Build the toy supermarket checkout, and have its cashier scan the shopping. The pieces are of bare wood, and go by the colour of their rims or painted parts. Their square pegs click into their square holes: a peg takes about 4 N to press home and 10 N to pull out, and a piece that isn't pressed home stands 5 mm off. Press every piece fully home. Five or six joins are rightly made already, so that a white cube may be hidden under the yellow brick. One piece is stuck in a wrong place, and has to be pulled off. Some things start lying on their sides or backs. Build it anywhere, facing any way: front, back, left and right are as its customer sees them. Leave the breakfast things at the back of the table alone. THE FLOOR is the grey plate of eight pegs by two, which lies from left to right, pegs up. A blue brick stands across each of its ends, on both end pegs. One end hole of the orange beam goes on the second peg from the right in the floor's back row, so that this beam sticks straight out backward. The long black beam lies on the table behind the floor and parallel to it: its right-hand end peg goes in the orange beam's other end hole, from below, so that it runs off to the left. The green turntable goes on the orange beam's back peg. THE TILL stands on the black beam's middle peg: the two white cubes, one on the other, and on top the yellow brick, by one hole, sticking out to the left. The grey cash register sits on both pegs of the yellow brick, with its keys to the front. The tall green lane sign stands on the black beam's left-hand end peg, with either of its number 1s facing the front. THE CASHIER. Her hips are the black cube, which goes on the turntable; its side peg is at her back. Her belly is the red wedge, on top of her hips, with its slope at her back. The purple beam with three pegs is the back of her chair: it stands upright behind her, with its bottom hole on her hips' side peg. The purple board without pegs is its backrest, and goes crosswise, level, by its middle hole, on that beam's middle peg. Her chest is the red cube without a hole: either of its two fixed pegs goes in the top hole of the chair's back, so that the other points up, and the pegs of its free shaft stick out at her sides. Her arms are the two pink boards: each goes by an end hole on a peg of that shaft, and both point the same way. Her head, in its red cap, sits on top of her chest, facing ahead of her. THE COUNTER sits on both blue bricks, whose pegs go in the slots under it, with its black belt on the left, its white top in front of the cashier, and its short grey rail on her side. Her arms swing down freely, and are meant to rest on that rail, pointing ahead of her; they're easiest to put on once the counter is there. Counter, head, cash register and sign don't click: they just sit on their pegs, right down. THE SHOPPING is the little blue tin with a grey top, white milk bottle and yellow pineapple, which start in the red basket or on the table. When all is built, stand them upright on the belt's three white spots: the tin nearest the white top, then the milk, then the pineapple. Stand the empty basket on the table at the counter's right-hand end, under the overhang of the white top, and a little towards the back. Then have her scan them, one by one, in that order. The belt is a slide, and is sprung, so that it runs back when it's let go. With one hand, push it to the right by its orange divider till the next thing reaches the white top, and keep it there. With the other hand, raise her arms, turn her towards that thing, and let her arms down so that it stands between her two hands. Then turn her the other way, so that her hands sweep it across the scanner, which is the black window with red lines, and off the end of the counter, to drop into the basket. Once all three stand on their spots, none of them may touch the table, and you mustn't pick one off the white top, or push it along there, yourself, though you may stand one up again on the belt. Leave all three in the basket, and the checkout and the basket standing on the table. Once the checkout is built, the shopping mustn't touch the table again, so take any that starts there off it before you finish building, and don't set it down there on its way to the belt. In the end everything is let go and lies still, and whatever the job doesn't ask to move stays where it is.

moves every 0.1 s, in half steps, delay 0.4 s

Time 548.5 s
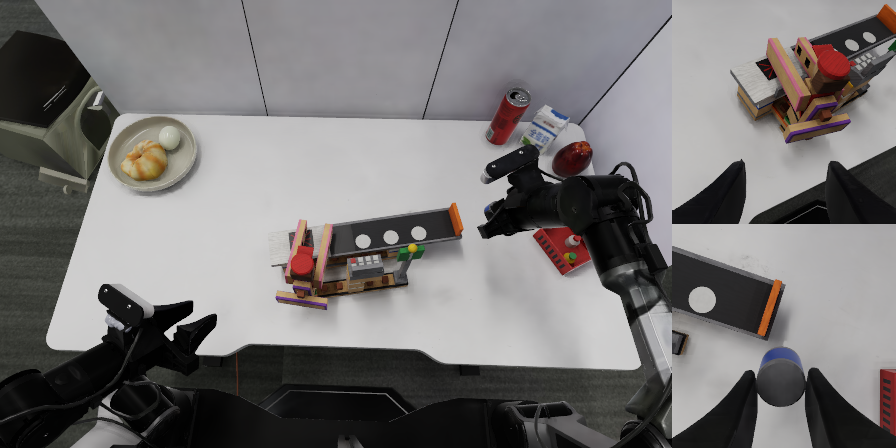C565 R563656328488592538588493546023 L449650286551562559585473455040

R420494499498500508490
R442498502498502506490
R442506502496502504490
R434512504494500502490
